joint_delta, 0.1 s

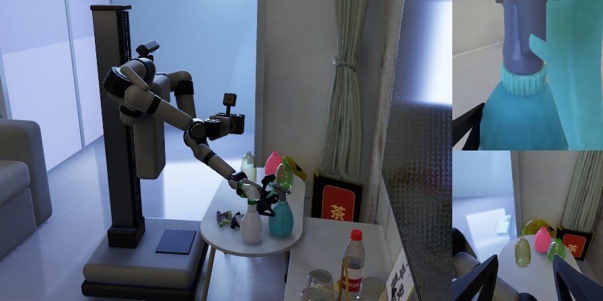R joints -73 89 -87 -112 75 -28 -62, 357 -153 409, 17 98 -13, 98 -18 -1, 51. L joints -3 -22 -28 -52 -16 -10 -12, 537 -242 90, 66 -73 -18, -74 -67 1, 72. Camera 501 -1749 876, -10 93 -34, 99 11 0

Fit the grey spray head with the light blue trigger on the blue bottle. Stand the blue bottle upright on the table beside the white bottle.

R500500500500500500500501 L500500500500500500500512
